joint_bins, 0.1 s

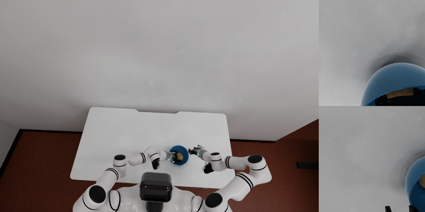R joints 46 62 4 102 21 -24 84, 350 -234 117, 42 22 -88, -36 93 6, 34. L joints -58 -129 -37 -44 125 -29 -168, 310 -139 41, 19 -53 -83, 94 34 0, 51. Camera 9 -13 1320, 49 3 -87, 6 -100 0

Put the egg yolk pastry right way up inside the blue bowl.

128 128 128 128 128 128 128 140 126 128 134 131 121 132 127 174
